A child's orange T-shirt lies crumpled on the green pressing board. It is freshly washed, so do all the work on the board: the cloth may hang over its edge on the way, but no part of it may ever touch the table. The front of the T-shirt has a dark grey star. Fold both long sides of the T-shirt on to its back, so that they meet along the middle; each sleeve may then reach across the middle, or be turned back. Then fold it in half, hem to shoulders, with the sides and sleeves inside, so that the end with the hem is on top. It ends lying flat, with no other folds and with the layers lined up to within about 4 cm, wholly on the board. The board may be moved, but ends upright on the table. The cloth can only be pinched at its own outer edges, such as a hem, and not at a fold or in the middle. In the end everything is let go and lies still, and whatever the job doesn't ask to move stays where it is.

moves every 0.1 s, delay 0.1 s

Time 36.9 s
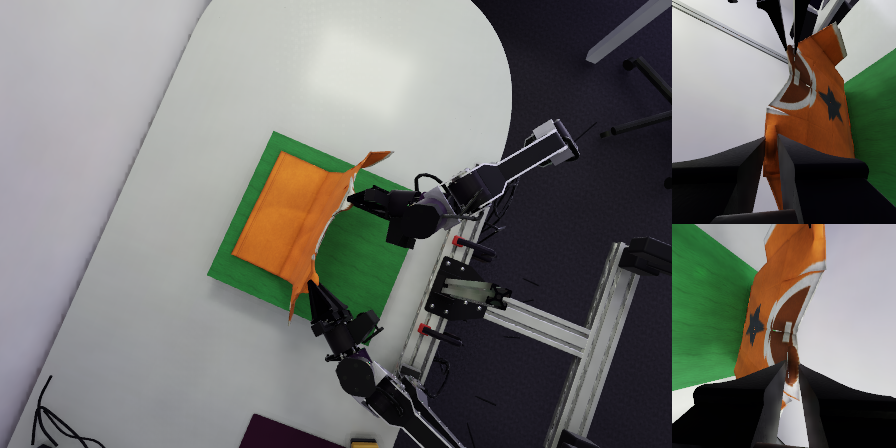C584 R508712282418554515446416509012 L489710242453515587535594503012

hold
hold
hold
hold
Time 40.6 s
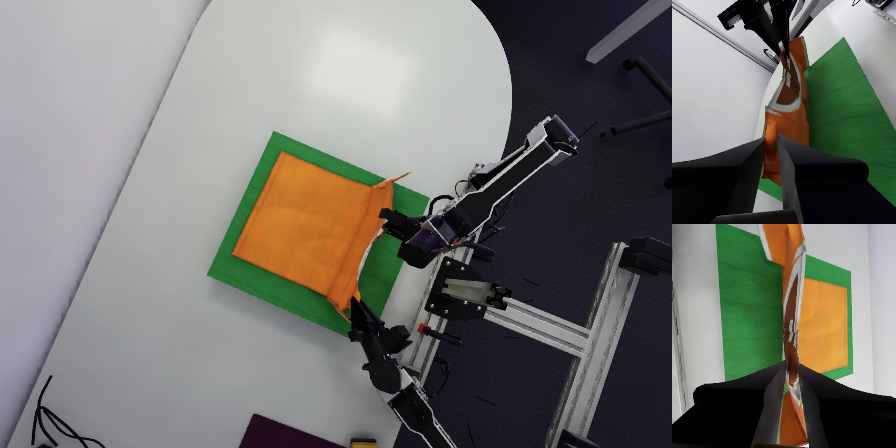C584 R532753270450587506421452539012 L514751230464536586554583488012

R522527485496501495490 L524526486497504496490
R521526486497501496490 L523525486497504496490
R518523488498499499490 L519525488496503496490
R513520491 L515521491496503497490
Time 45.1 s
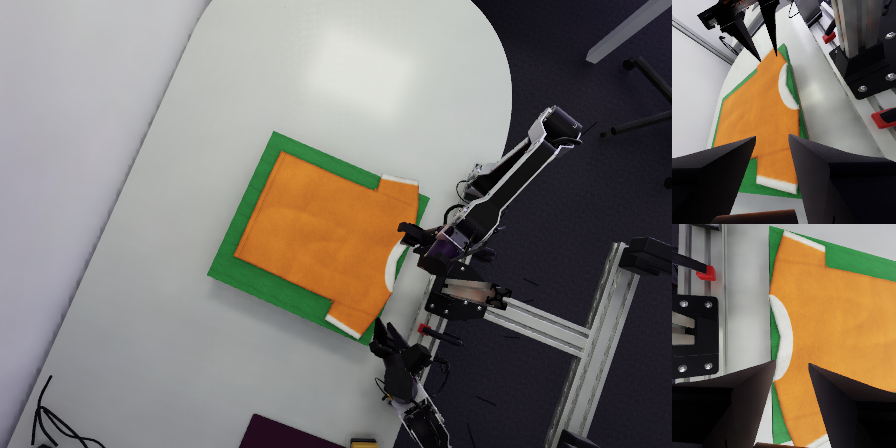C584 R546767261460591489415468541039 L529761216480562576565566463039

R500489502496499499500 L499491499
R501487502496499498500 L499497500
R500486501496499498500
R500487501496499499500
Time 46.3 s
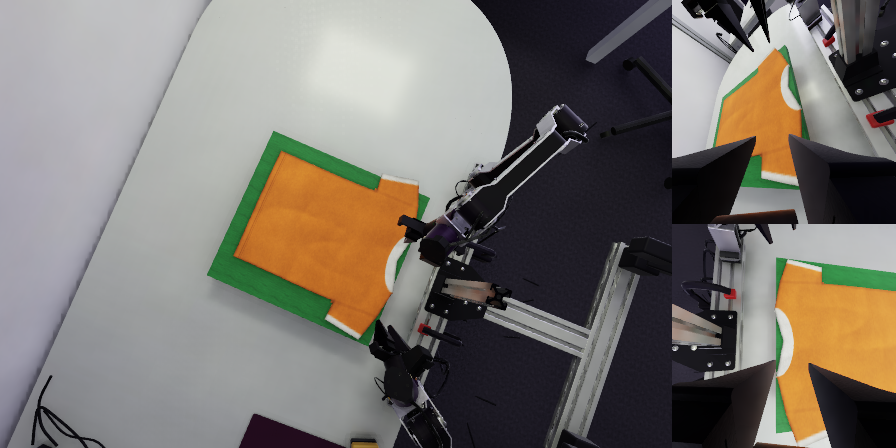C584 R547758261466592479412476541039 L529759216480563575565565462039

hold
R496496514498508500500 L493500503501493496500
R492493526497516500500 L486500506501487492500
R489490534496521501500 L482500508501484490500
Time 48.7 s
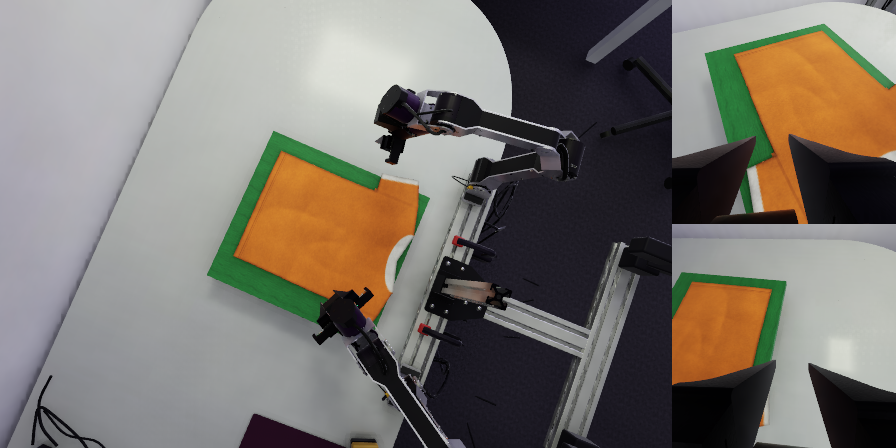C584 R526749329460591514528498596039 L496768230459583538573505568039

R495503515499508499500 L488508505500488495500
R498502507500503499500 L489508506501488494500
R499501502 L490508505501489495500
L493506503500493497500
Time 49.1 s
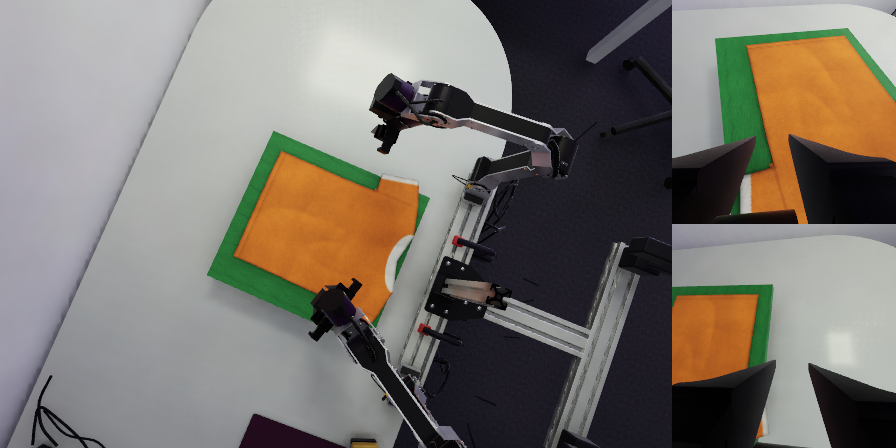C584 R525750334462591515536499593039 L492770232459586532560499580039

L494504502500494497500
L494504502501493497500
L493504503501492497500
L494505503501492497500
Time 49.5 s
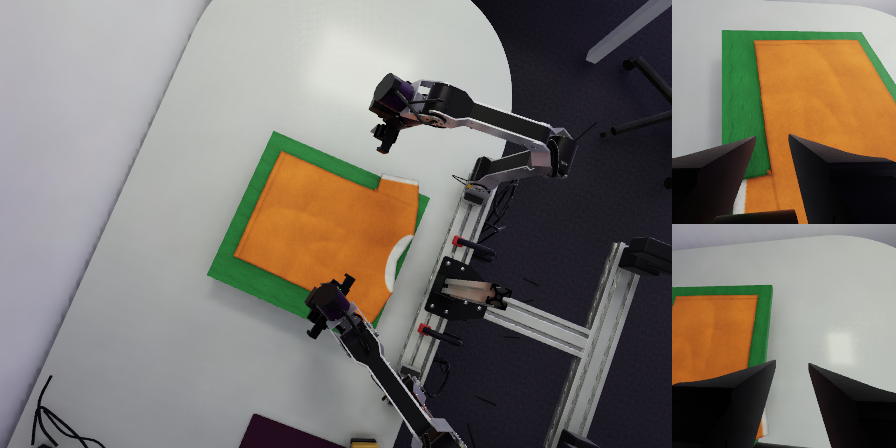C584 R525750334462591516537499593039 L490772233460587529553496585039

L493505503500493496500
L496504501500495497500
L497502501500497499500
hold
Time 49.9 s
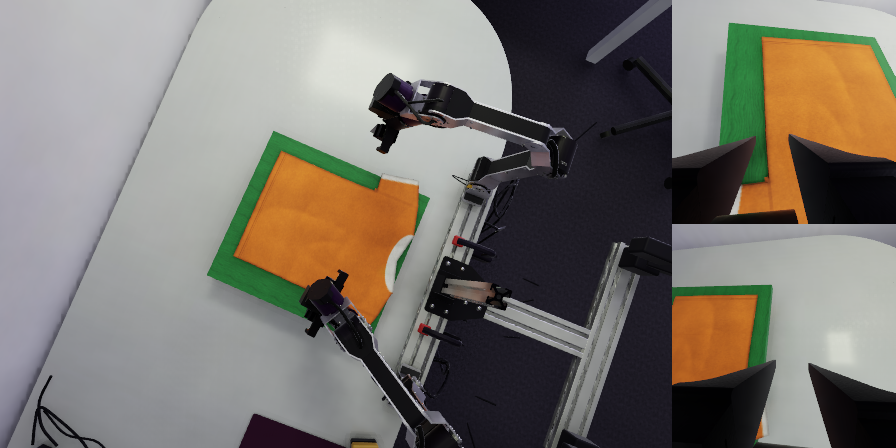C584 R525750334462591516537499593039 L488773234461588527548494588039

hold
hold
hold
L500508499
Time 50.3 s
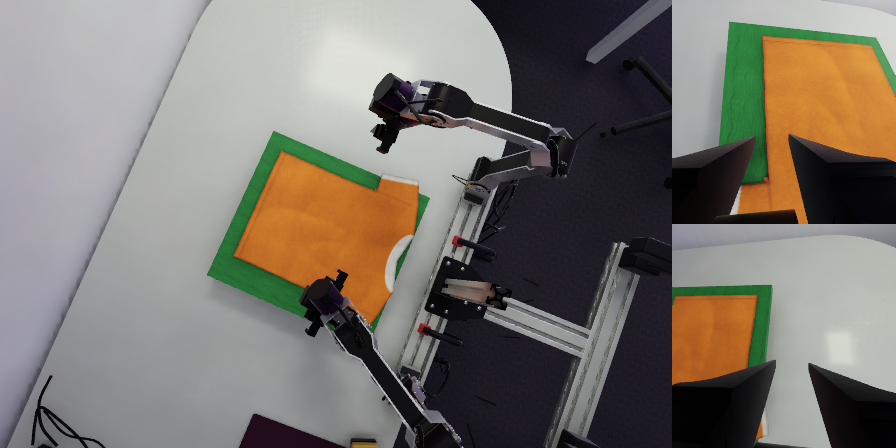C584 R525750334462591516537499593039 L488773234461588527547494588039

L500513499
L500516498
L500516497
L500511498
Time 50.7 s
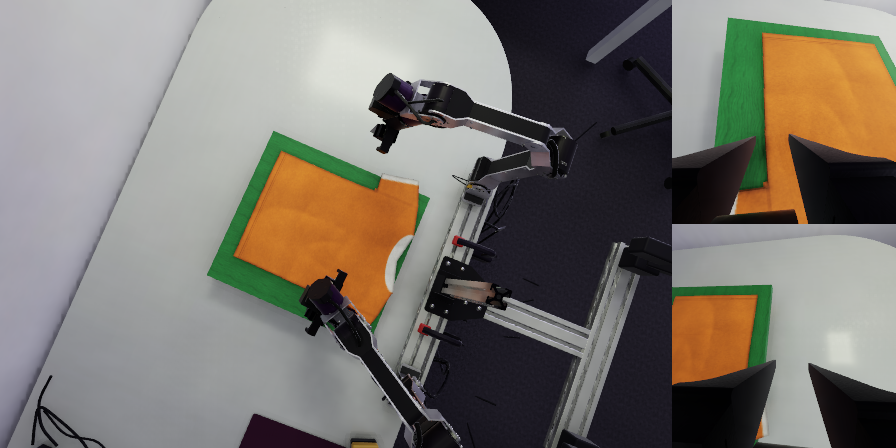C584 R525750334462591516537499593039 L487777234461588527547494588039

L500509498
L500509499
L500510499
L500510499
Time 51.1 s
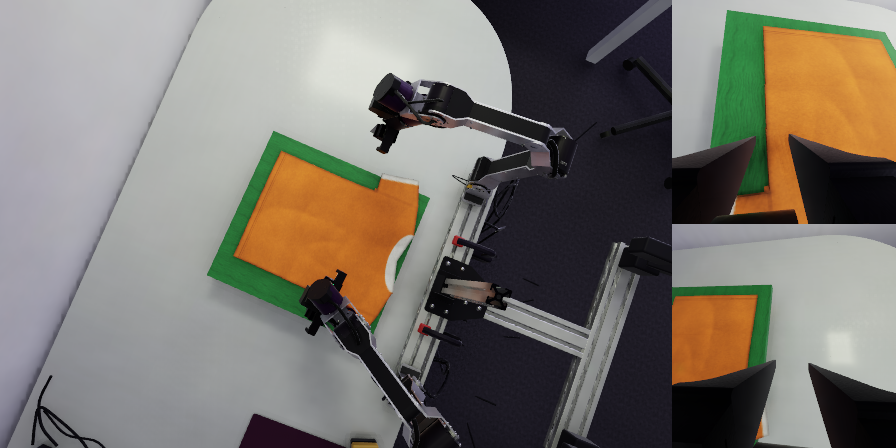C584 R525750334462591516537499593039 L487780234461588527547494588039

L500509499
L500506499500500500461
L501503499500500500461
L500501500500500500475
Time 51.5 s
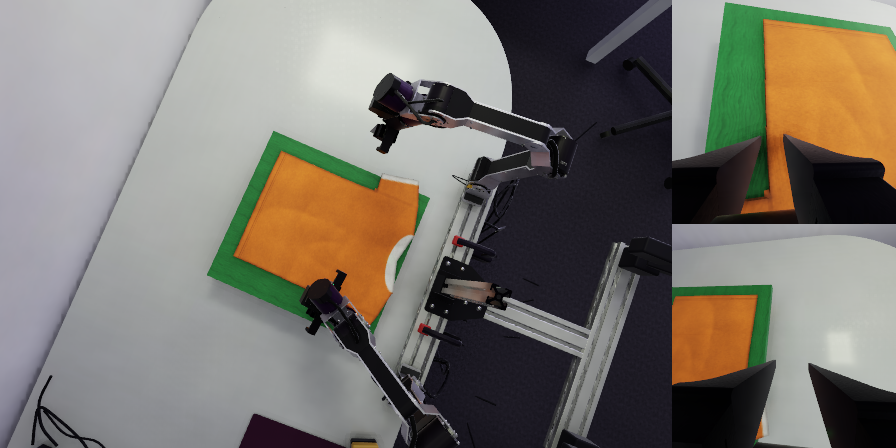C584 R525750334462591516537499593039 L487782233461588527547494588013

L500501500500500500489
L500501500500500500489
L500501500500500500489
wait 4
L503483505498498501509
L505466510496496502500
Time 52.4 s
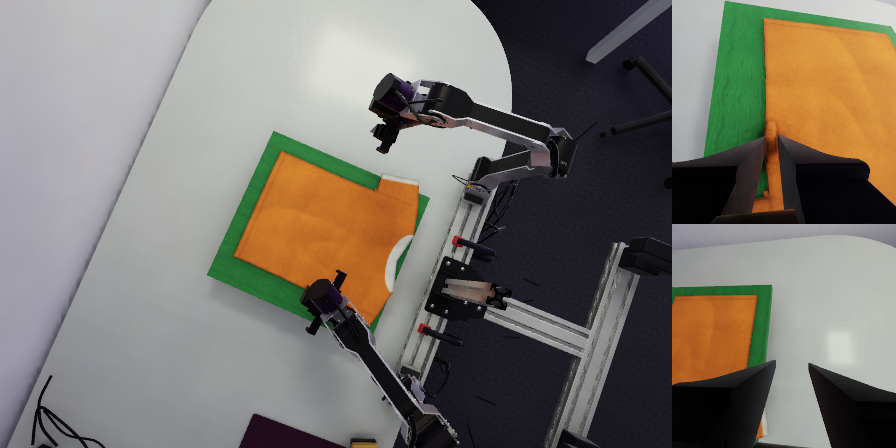C584 R525750334462591516537499593039 L488782232461589523544496590013

L507455521496498503500
L509452528497500503500
L512457532497501503500
L514462534497502502500
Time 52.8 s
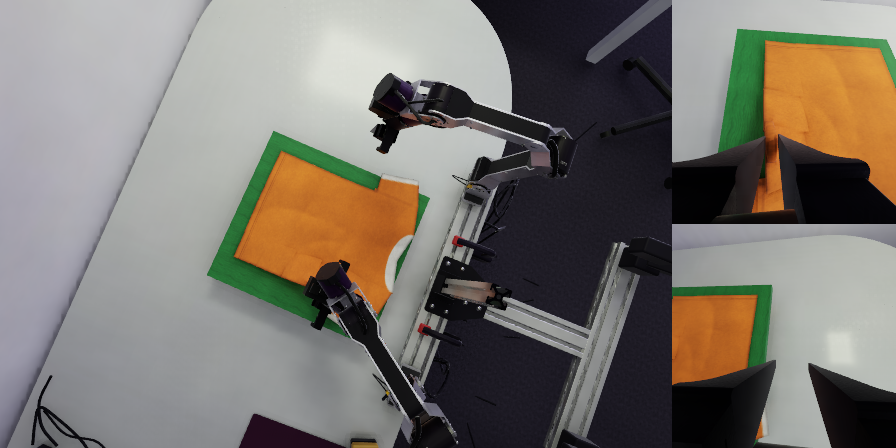C584 R525750334462591516537499593039 L490766239456589516540503591013

L516474538496503502500
L516483539496503502500
L514493530497503501500
L514503529492503503500
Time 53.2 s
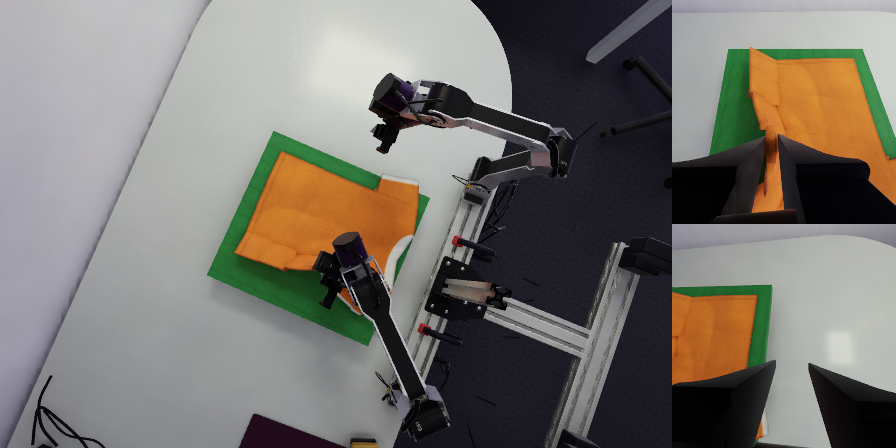C584 R525750334462591516537499593039 L495758252455588514542508590013

L514509530487503506500
L513510527489504504500
L512514521488504504500
L509514516485503506500
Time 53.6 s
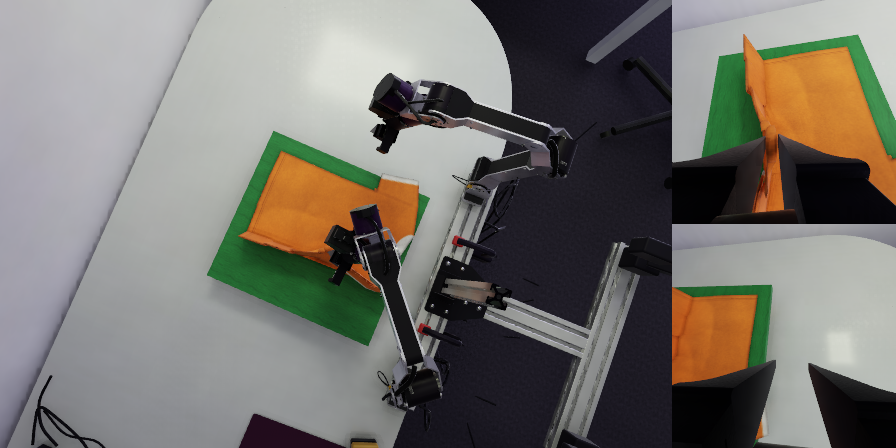C584 R525750334462591516537499593039 L499761259448586501544525587013

L509515517484503508500
L510519518483504508500
L509521515482504508500
L508522514483504508500
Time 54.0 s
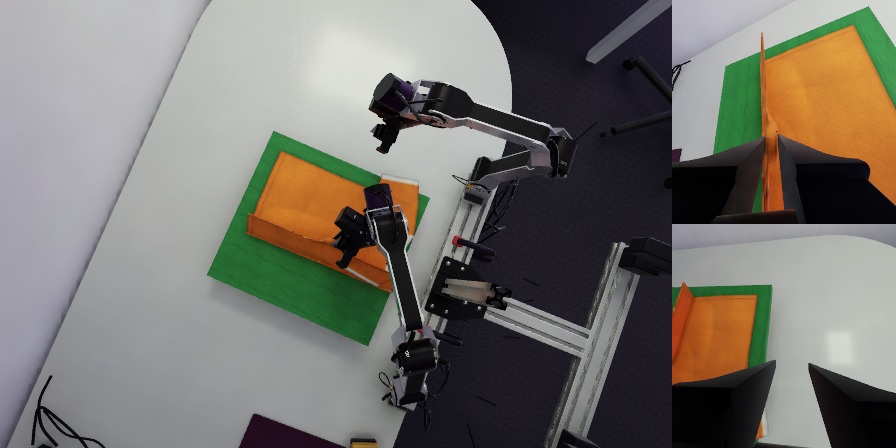C584 R525750334462591516537499593039 L501766264438577486542547578013

L508524513483504508500
L507524511483504509500
L506517507489503505527
L504510504495502501527
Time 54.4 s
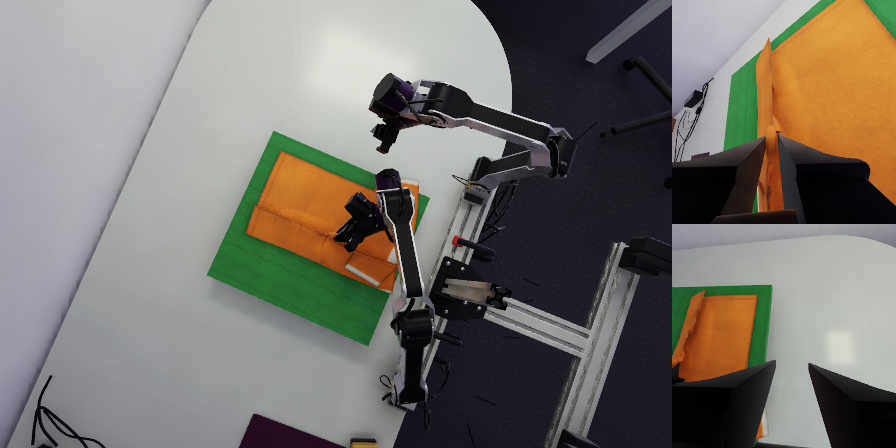C584 R525750334462591516537499593039 L503774268430567474539566564022

L502502501499500500518
L501497501
L500497500
L501498500
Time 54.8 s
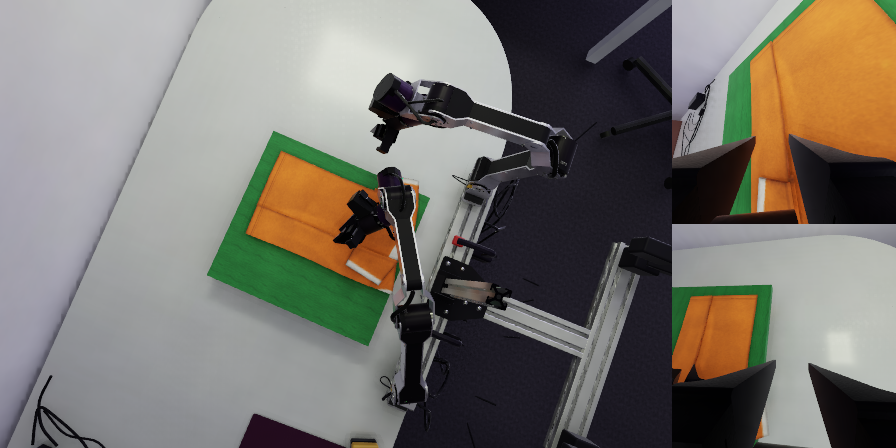C584 R525750334462591516537499593039 L503774268430566474539566564040

hold
L501497500506503496500
L503496501511506491500
L503491499515507489500
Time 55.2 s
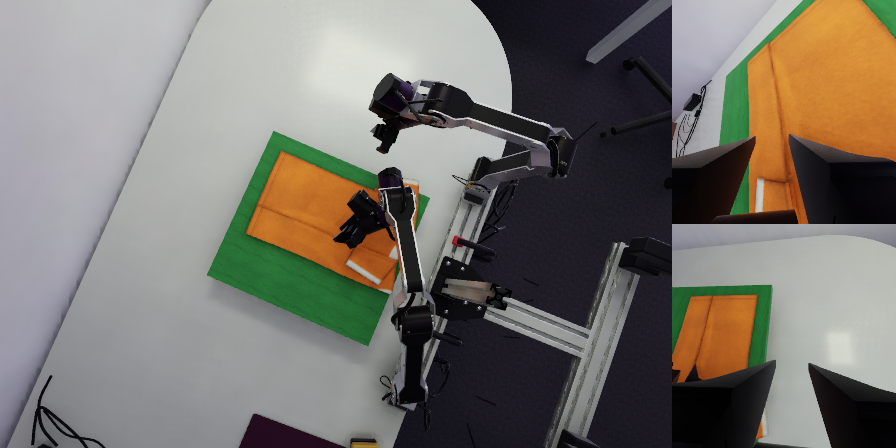C584 R525750334462591516537499593039 L504774269431570479543562565040

L501488498516506489500
L500489497516506489500
L500490497515506489500
L500491497515506489500
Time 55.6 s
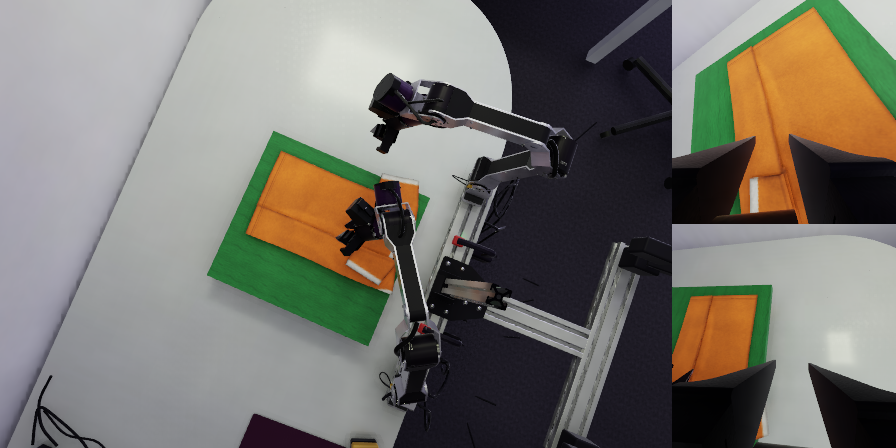C584 R525750334462591516537499593039 L505773270443582500559541570040

L500491498515506489500
L499490497515506489500
L499490497515506489500
L499485497515506490500
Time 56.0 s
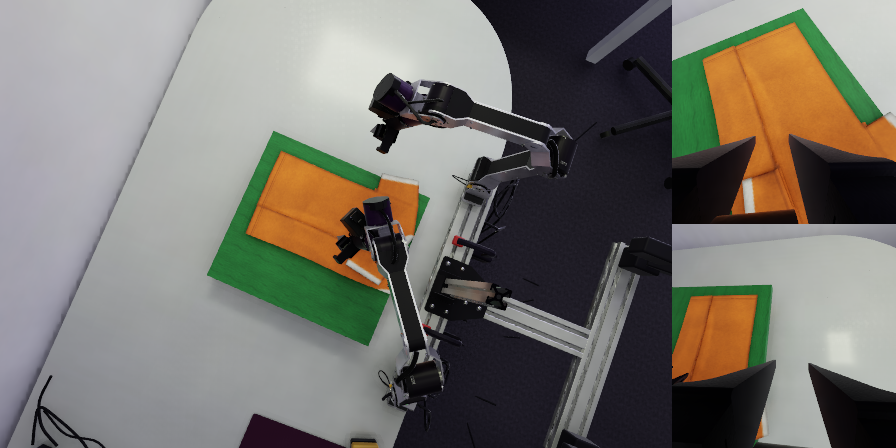C584 R525750334462591516537499593039 L507770270458588521570516569040

L500479497516507492500
L500475498517507493500
L500473498518507493500
L498482497511503496500
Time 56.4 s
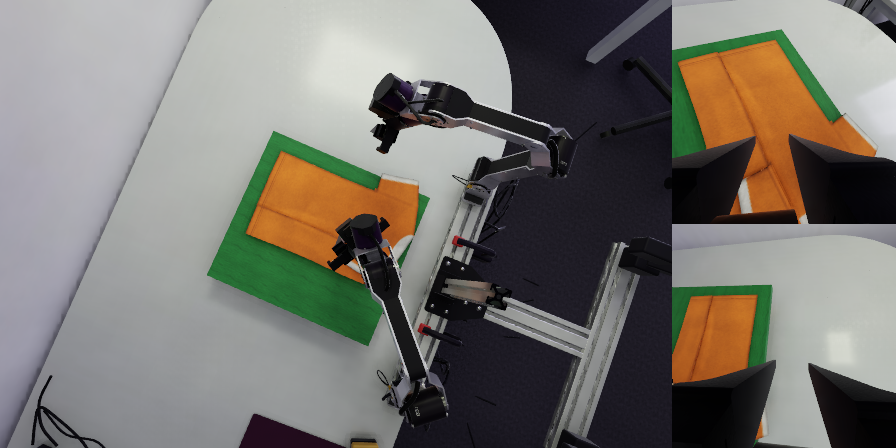C584 R525750334462591516537499593039 L509763271476585546579489561040

L495491497504500499500
L498498499
hold
hold
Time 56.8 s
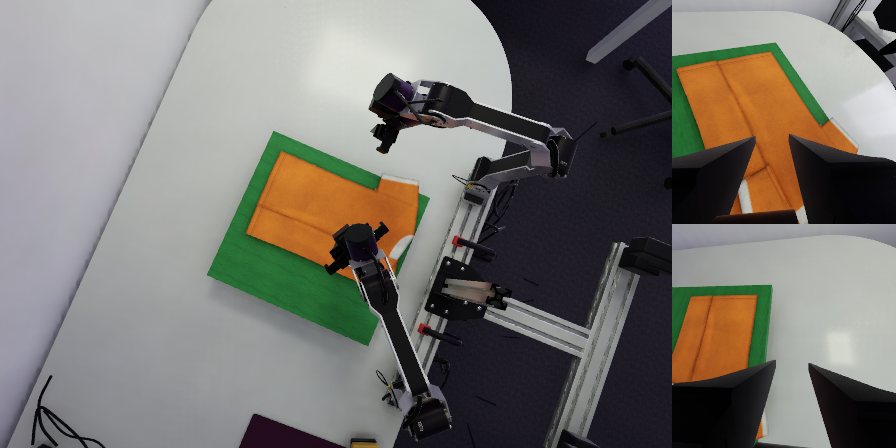C584 R525750334462591516537499593039 L508760270476584550578486561040

hold
R497505488499499501500 L492496487499499501500
R494510476 L486491474
R493514467499497501500 L481488466498497501500
R494518465499496501500 L480484464499496501500
R494520466499496501500 L481485465499496501500
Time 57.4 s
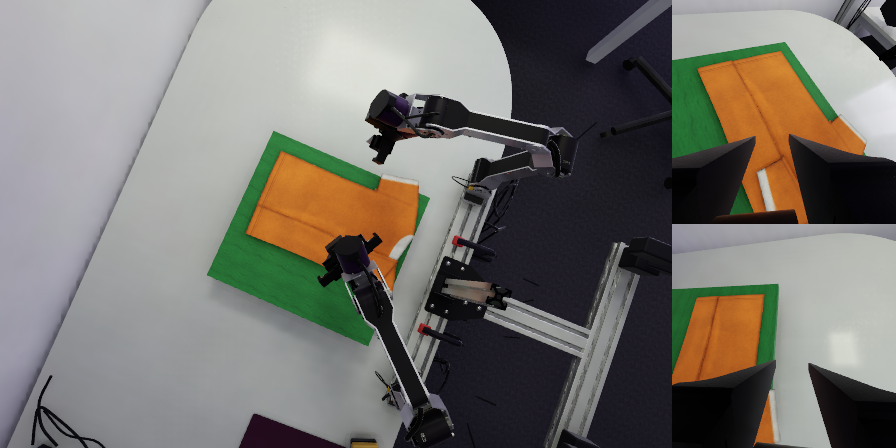C584 R522753326460590515537502593039 L502757260475585547578489562040

R495522467499496501500 L481486464499496501500
R497514478499497500500 L488491477
R498516480 L487491476500497500500
R496521478500499500500 L485491471499498500500
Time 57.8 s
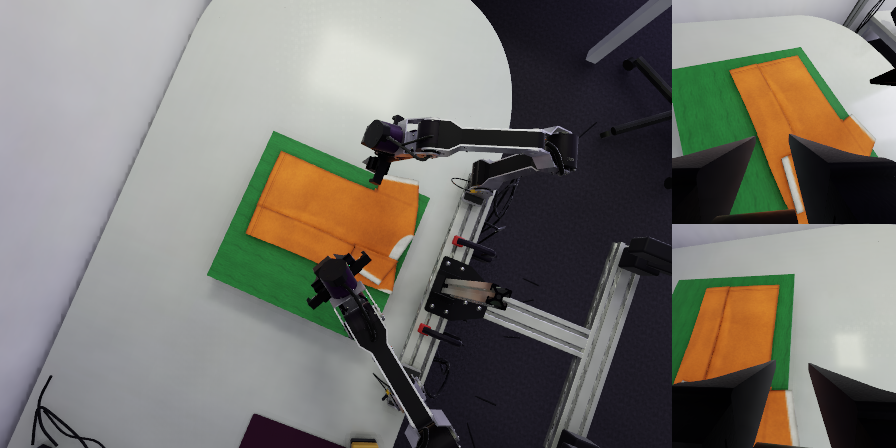C584 R520759318458590513535503594039 L497754251472585545576490565040

R496528473499497500500 L481490464498496501500
R497531473499497499500 L480489463498496501496
R497531474 L481491463498496501500
R497531474500497499500 L480492463499495501500
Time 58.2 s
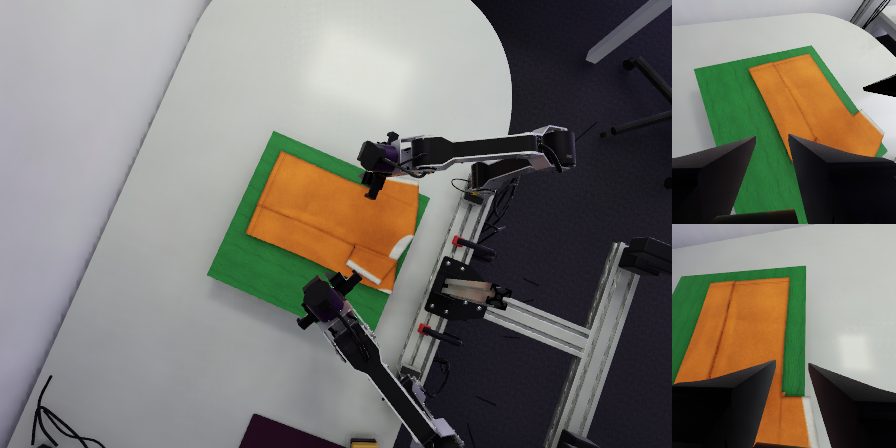C584 R517768308456589512535505593039 L490751237471586541574493567037

R500522483500497499500 L480494463499495501500
R502512492 L480496462498495501500
R502504498 L480497461497495501500
L480498462498494501500
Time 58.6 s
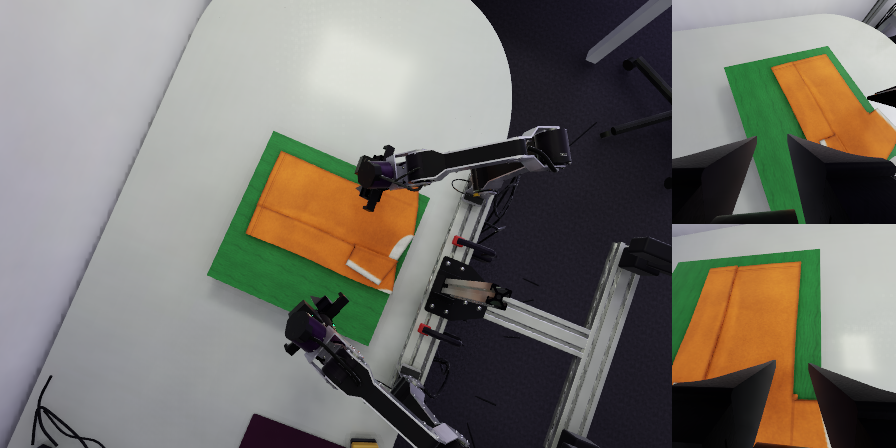C584 R517773304457590511533505594039 L483749224468587537572497570036

L480499462498494501500
L482499464498495501500
L488500474499496500500
L490500479499496500500
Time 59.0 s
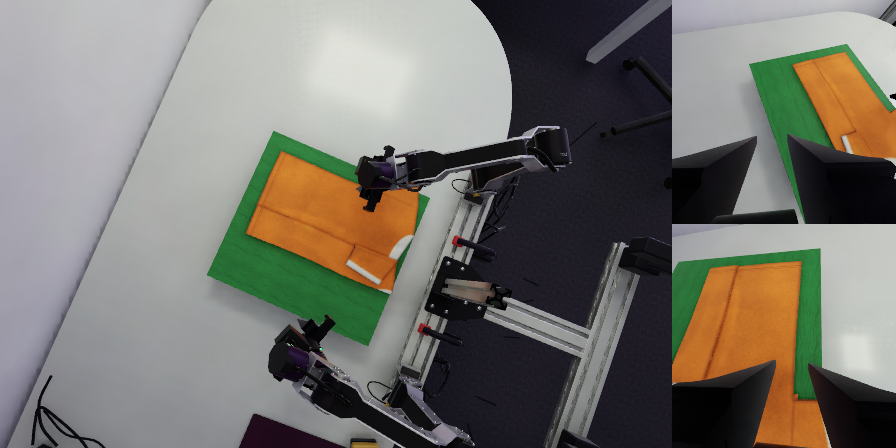C584 R517774304457590511533505594039 L476749212465587534568499573036

L491500482
L492500483499498500500
L493500485499498500500
L494500488
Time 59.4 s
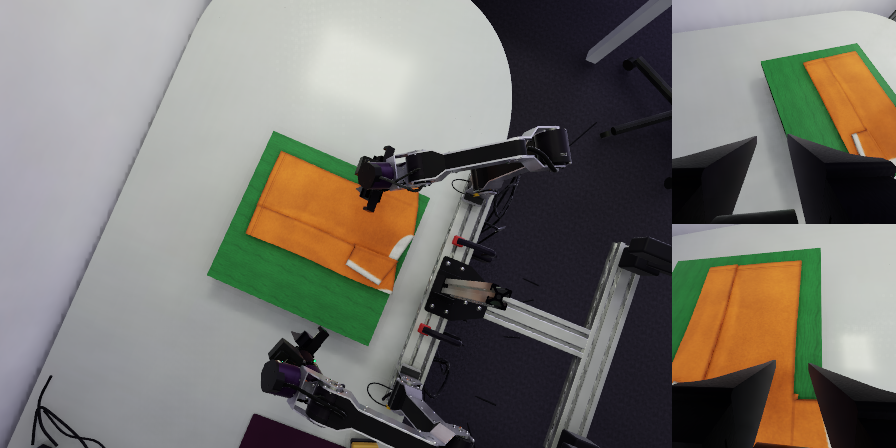C584 R517774304457590511533505594039 L473749206464588532567500575036

L495500490499498500500
L496501491
L496501492
L496500492
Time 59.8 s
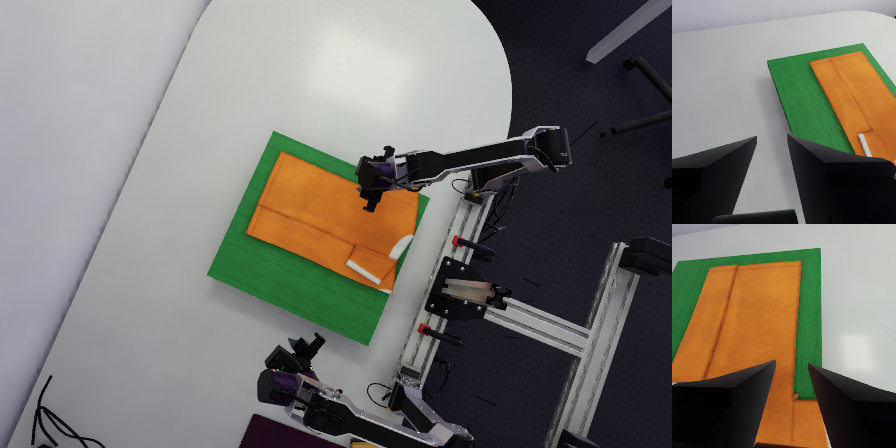C584 R517774304457590511533505594039 L472749203463588531565501576036

L496500492499499500500
L498500495
L499501498
hold
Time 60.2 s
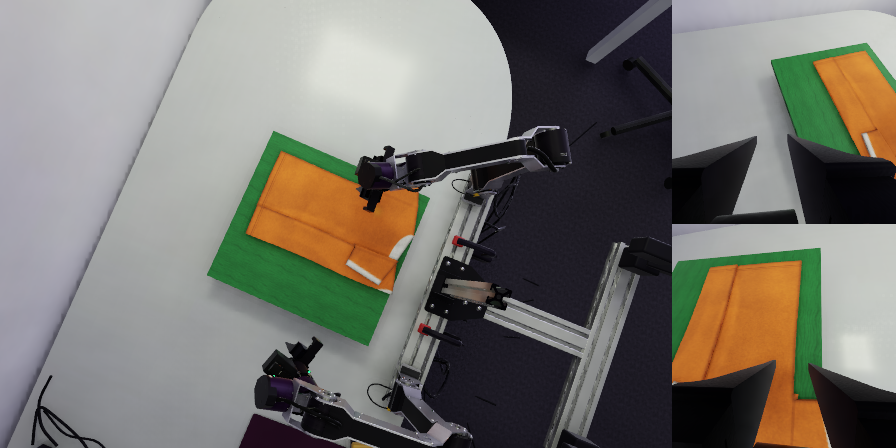C584 R517774304457590511533505594039 L471749202463588530565501576036

hold
R499507499
R499513498
R500517498
R501516498
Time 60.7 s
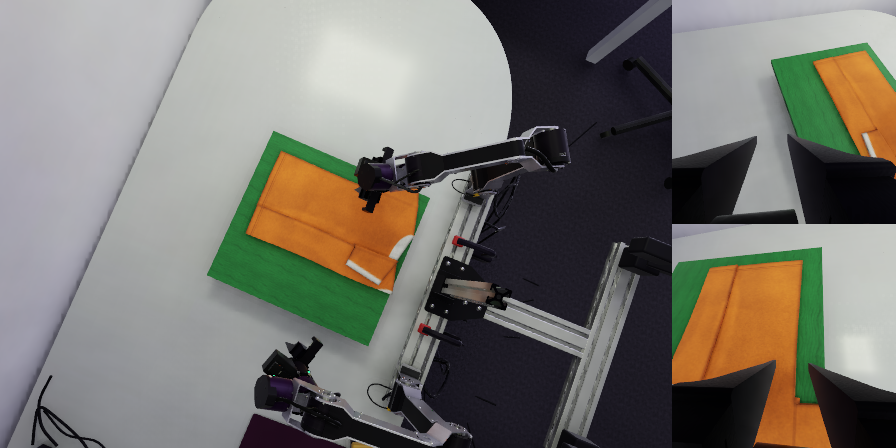C584 R516777303456589511533505594039 L471749202463588530565501576036

R501511499
R501508499
R500508500
R500509500
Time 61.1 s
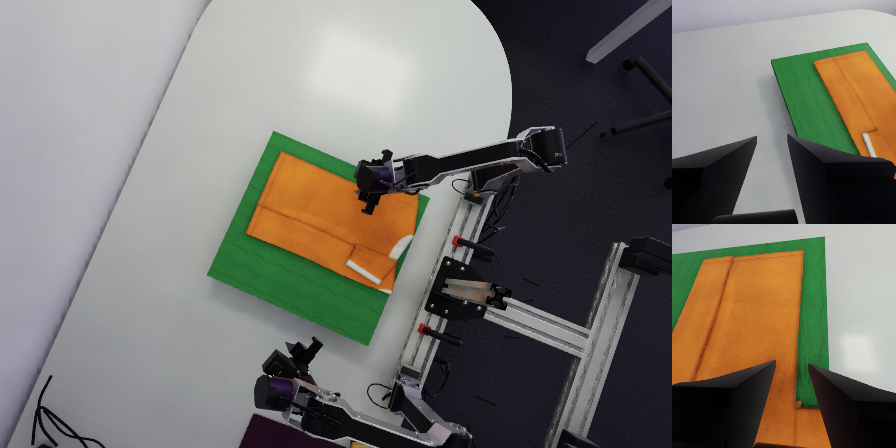C584 R516780303456589511533505594039 L471749202463588530565501576036

R501510500
R501509500
R501506500500500499461
R501503500500500499461
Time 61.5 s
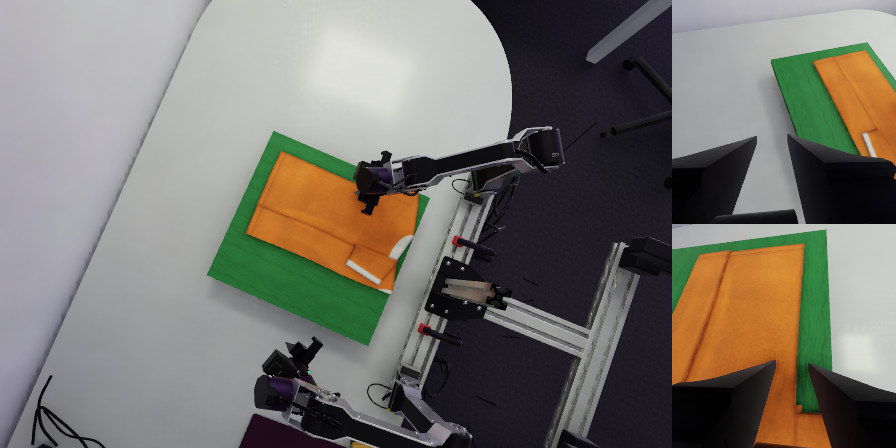C584 R516783303457589511533505594025 L471749202463588530565501576036

R501501500500500499475
R501501500500500499489
R500500500500500500489
R500500500500500500489
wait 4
R497482493503501498509
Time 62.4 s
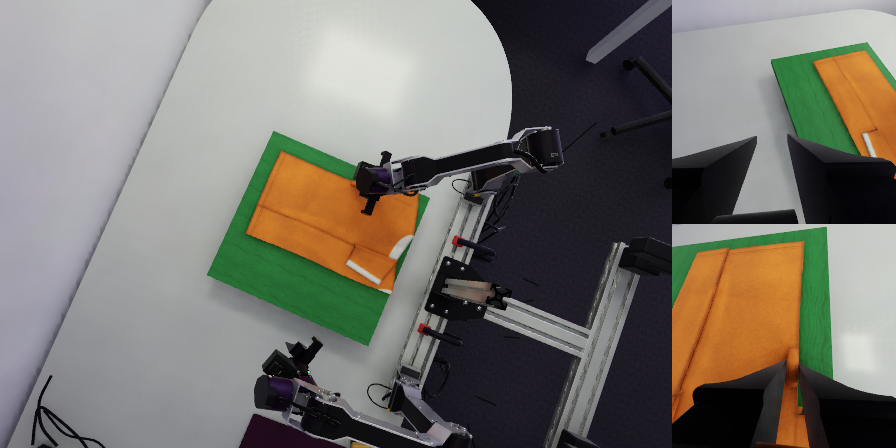C584 R516783303457590511533505594012 L471749202463588530565501576036

R495463487506503497500
R488451477508501499500
R484450471508499500500
R483458464507497498500
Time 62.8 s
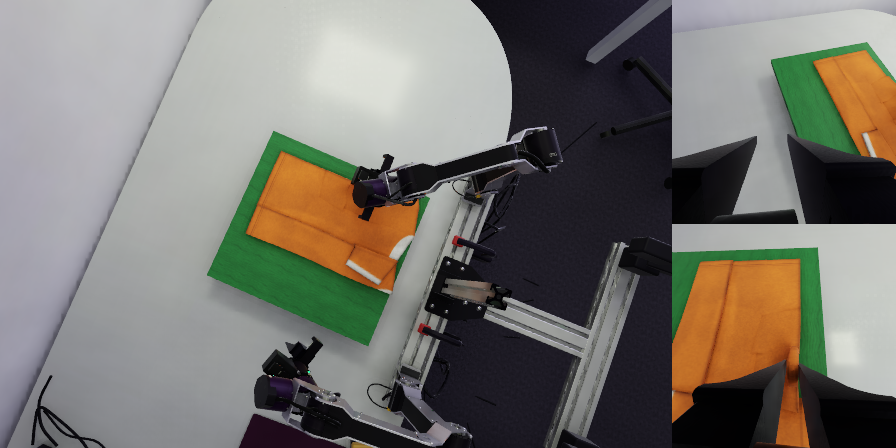C584 R515769298462590522538493592012 L471749202463588530565501576036

R482464460506497498500
R482479458506497498500
R482493458507496497500
R486502464507496496500
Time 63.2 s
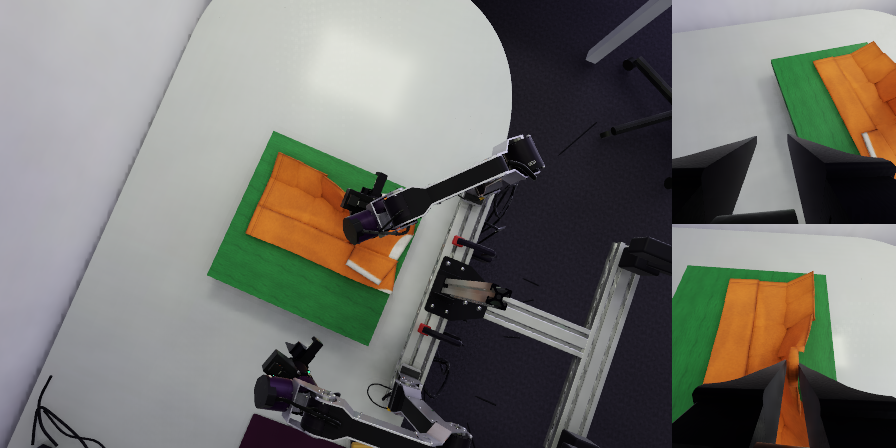C584 R509759285464589529536484592012 L471749202463588530565501576036

R488511467511496495500
R488517469515496494500
R490522472518496492500
R492524476519496491500
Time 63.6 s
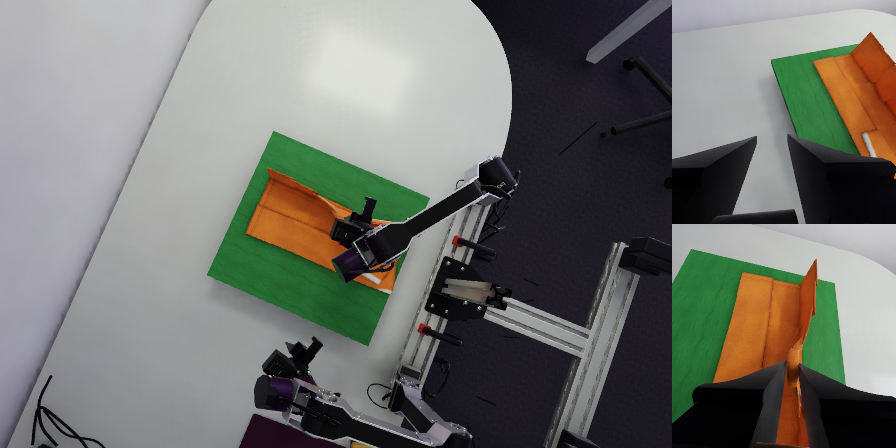C584 R505762275468584544532466588012 L471749202463588530565501576036

R493525481520496492500
R493526482520495492500
R495528485520495492500
R496529486520495493500
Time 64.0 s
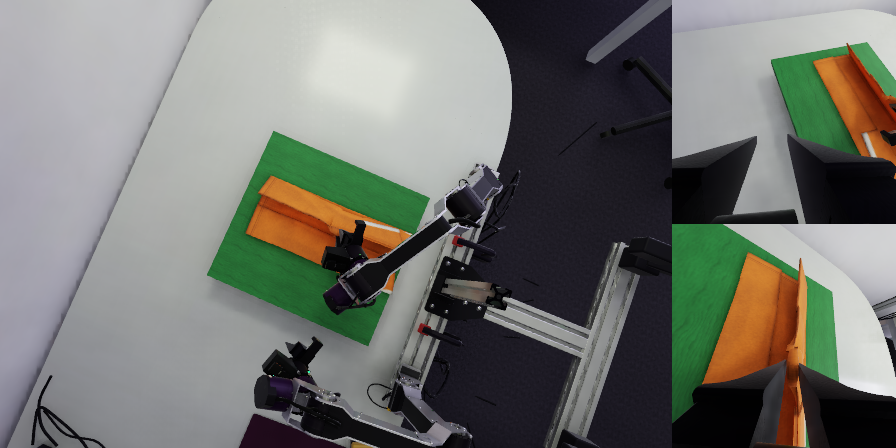C584 R503769270473572563524441577012 L471749202463588530565501576036

R498521491512496495528
R499513494505498497528
R499503498501500500517
hold
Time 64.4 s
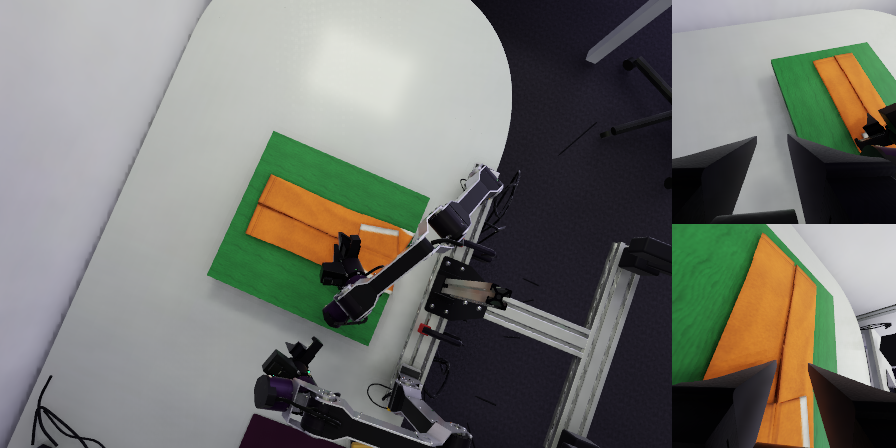C584 R502775268473566570519432571039 L471749202463588530565501576036

hold
hold
hold
R500498500493497500500
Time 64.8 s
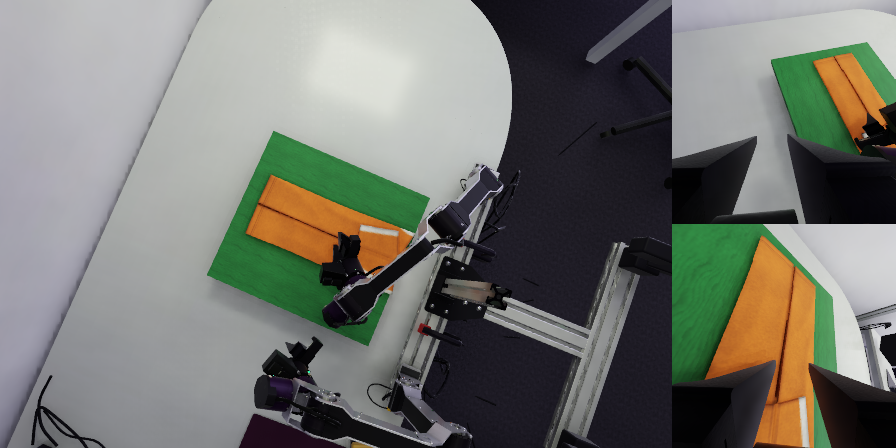C584 R502775268473566570519432571039 L471749202463588530565501576036

R501497498486495501500
R503492499481495503500
R502489501481495503500
R502489501481495503500
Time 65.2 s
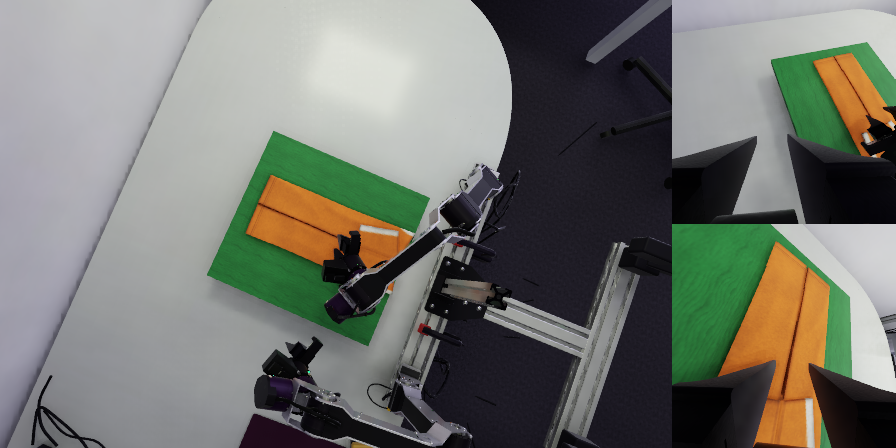C584 R502774265467579552513449585039 L471749202463588530565501576036

R502490501481495503500
R503490501481495503500
R503490502482495503500
R502490502482495503500
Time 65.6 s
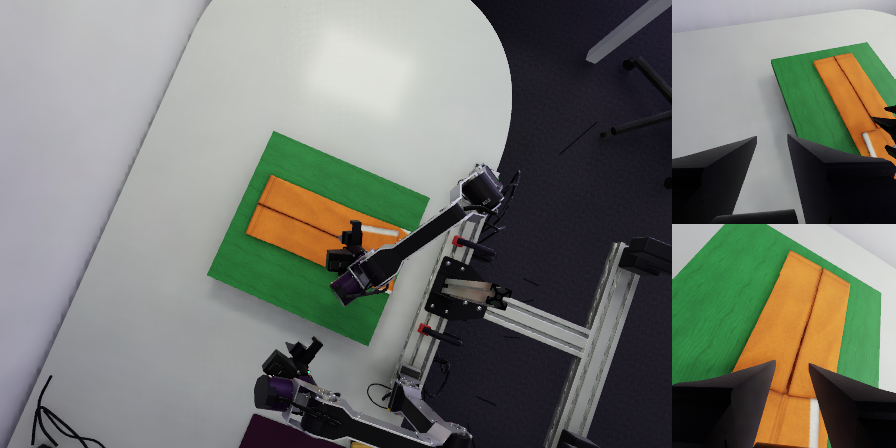C584 R503772264462588528506472596039 L471749202463588530565501576036

R502490502481495503500
R502484502482495504500
R502479502483495505500
R502474500483495506500
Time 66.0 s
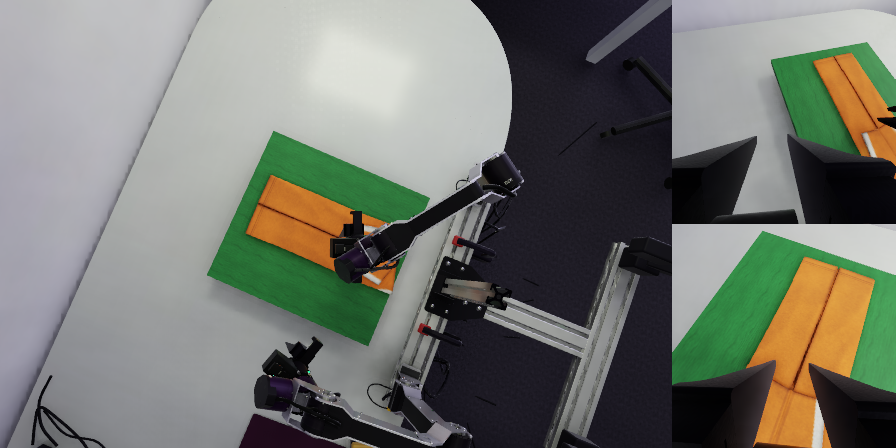C584 R504769263459591506499493600039 L471749202463588530565501576036

R501473500482494507500
R501482502489497505500
R500491505496500503500
R500499502
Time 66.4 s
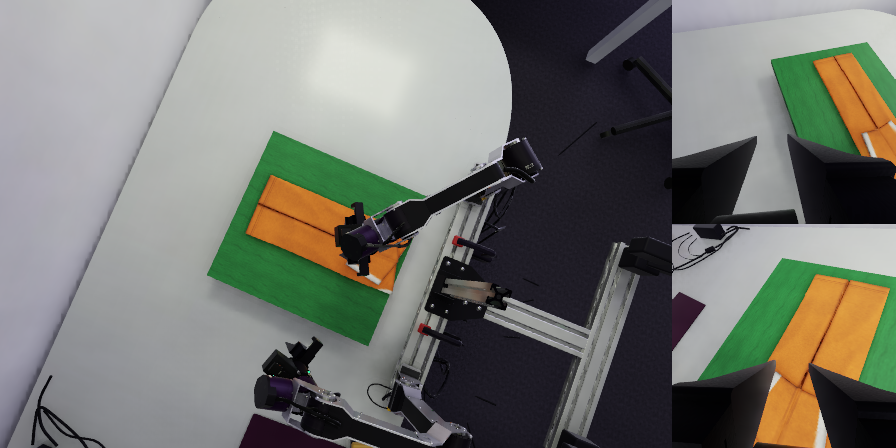C584 R504761262453587487493511599039 L471749202463588530565501576036

R500501501
hold
hold
hold
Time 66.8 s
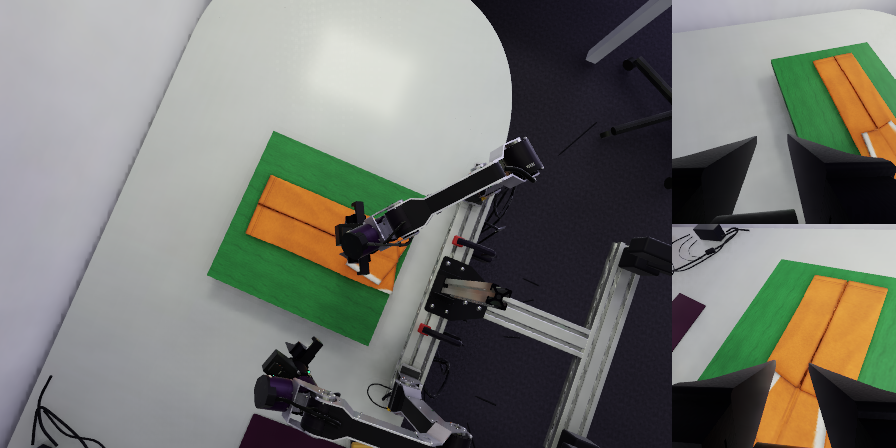C584 R504761262453587487493511599039 L471749202463588530565501576036

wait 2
R487499507500493501500
R474498514501486502500
R475499517500491502500
R472500518500492502500
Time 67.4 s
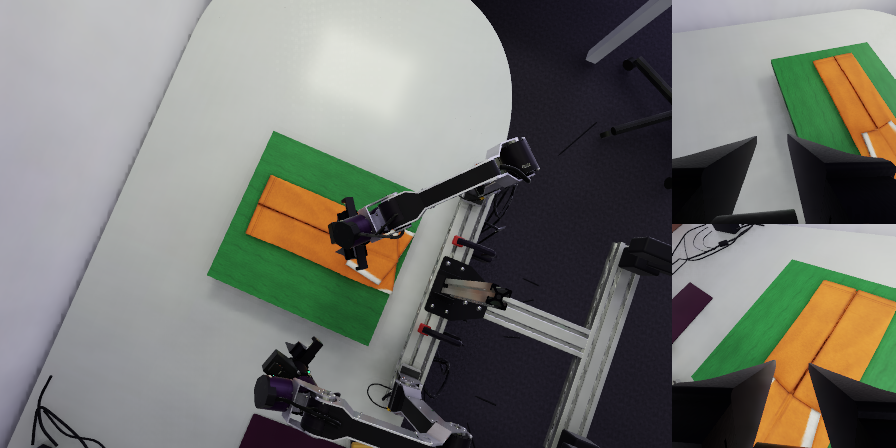C584 R498761266453586481479510597039 L471749201463588530565501576036

R470501518501487502500
R474501516500491501500
R473503518500491501500
R470505518500486502500
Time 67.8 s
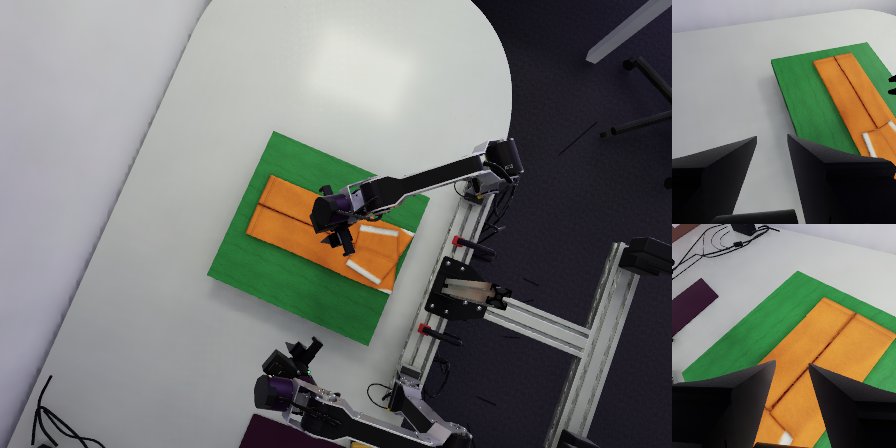C584 R490760270455585472460509591039 L471749201463588530565501576036

R475505516500491502500
R474509518500492502500
R471509518500486503500
R476507514499491502500
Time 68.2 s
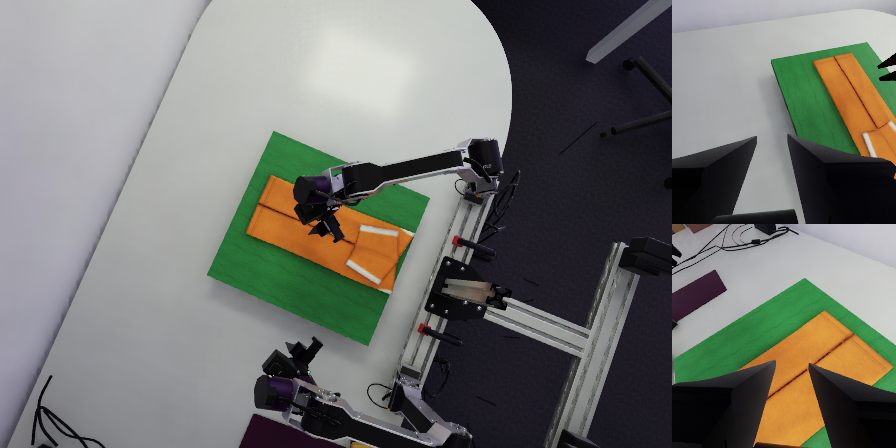C584 R480761274456582463442506581039 L471749201463588530565501576036

R475512518499492501500
R473514517500487503500
R476511514500491502500
R476516517499492503500
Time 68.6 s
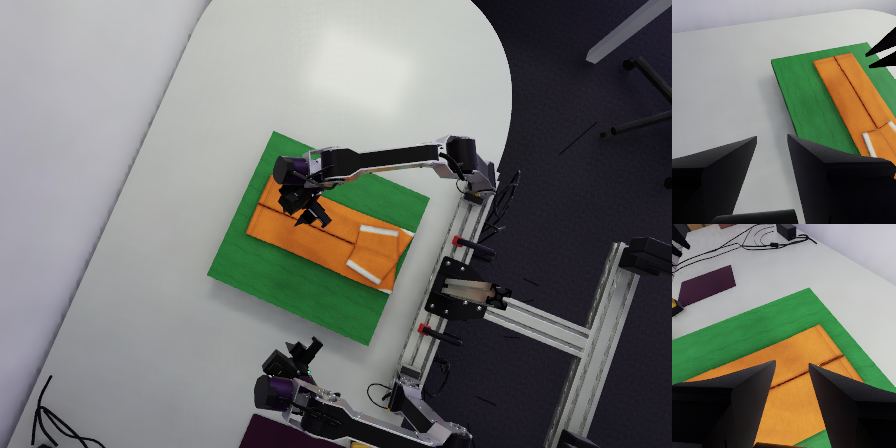C584 R471764280458580457432503573039 L471749201463588530565501576036

R473517516498486507500
R470518518498486508500
R472521519499490505500
R478519515499492504500
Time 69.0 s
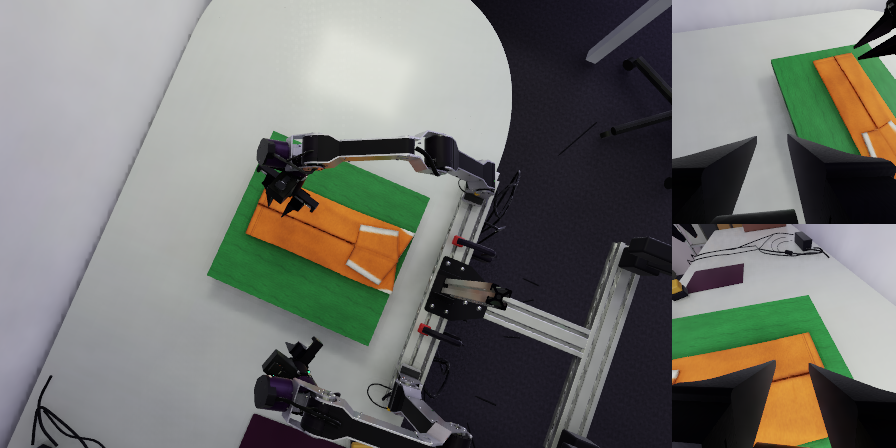C584 R462768285459574447418496558039 L471749201463588530565501576036

R487513509499496502500
R490511507499497501500
R490509505499495502500
R489507506499495503500
